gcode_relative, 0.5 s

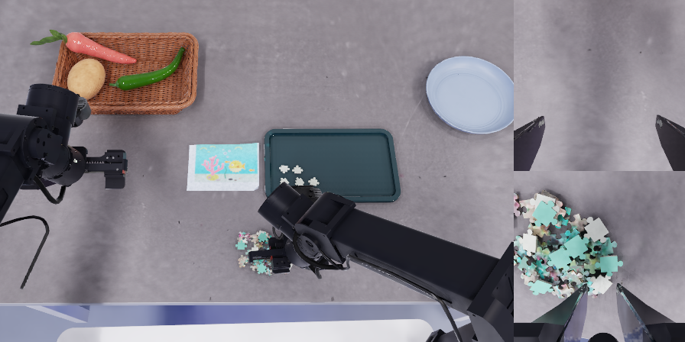R 187 -81 26, 1 13 -99, 9 -99 -13, 23. L 312 264 139, 24 0 -97, -1 -100 0, 87. Camera -4 -3 848, 41 -2 -91, -3 -100 1

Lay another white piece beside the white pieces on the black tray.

T1 G91 G1 X-0.5 Y1.6 Z-9.2 A0.0 B0.0 C0.0 S22.5
T2 G91 G1 X0.0 Y0.0 Z0.0 A0.0 B0.0 C0.0 S87.8
